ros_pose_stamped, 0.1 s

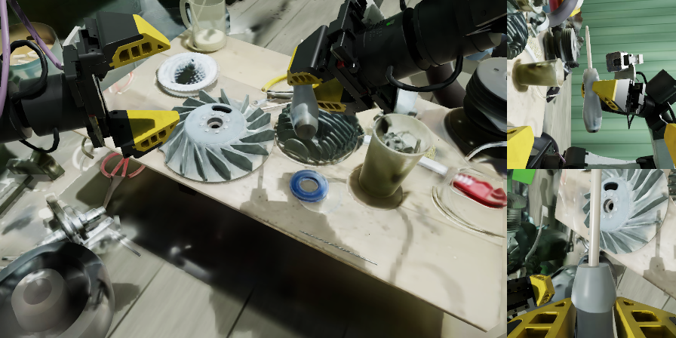R 283 -99 212, 35 65 -67, -3 -71 -70, 26. L 260 58 223, 38 -92 -2, -1 -3 100, 93. Camera -69 -40 475, 65 -1 -76, 2 -100 3
right_pose: {position: {x: 0.2833, y: -0.0992, z: 0.2124}, orientation: {x: -0.911, y: 0.081, z: -0.160, w: 0.372}}
right_gripper: {position: 0.0261}
left_pose: {position: {x: 0.2601, y: 0.0578, z: 0.2231}, orientation: {x: 0.703, y: 0.131, z: 0.144, w: 0.684}}
left_gripper: {position: 0.0933}

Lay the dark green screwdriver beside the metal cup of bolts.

right_pose: {position: {x: 0.2448, y: -0.1729, z: 0.2169}, orientation: {x: -0.956, y: 0.038, z: -0.153, w: 0.247}}
right_gripper: {position: 0.0192}
left_pose: {position: {x: 0.2521, y: 0.0582, z: 0.2206}, orientation: {x: 0.700, y: 0.125, z: 0.119, w: 0.693}}
left_gripper: {position: 0.0940}
